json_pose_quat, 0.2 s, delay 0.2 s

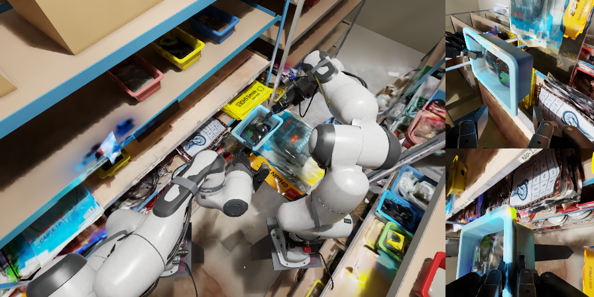R 505 -239 331, -22 75 -62, 48 -47 -74, 17. L 298 -79 382, 81 -18 -56, -44 46 -77, 60. Camera -118 21 1198, 46 -2 -89, -6 -100 -1
{"right": {"position": [0.505, -0.239, 0.331], "rotation": [0.434, -0.858, -0.275, -0.009], "gripper": 0.017}, "left": {"position": [0.298, -0.079, 0.382], "rotation": [0.354, -0.420, 0.778, -0.305], "gripper": 0.060}}

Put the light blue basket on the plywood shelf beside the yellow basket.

{"right": {"position": [0.505, -0.239, 0.332], "gripper": 0.000}, "left": {"position": [0.323, -0.087, 0.366], "rotation": [0.330, -0.413, 0.787, -0.317]}}
